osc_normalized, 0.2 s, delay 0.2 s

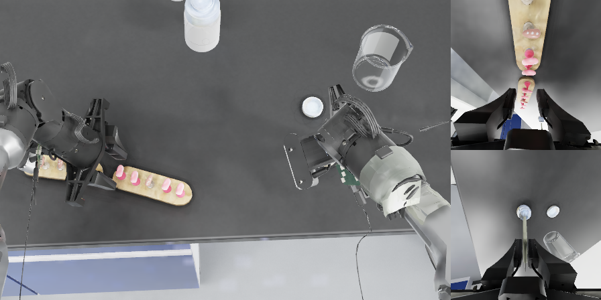R 370 -195 86, 30 -24 -92, 93 28 23, 7. L 361 167 44, -9 -39 -92, 97 -23 0, 34. Camera 11 13 1044, 35 -2 -94, -5 -100 0

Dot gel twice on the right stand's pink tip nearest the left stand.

[0.001, -0.002, 0.000, 0.000, 0.000, 0.000, 1.00, -0.002, -0.001, 0.003, 0.000, 0.000, 0.000, 0.31]
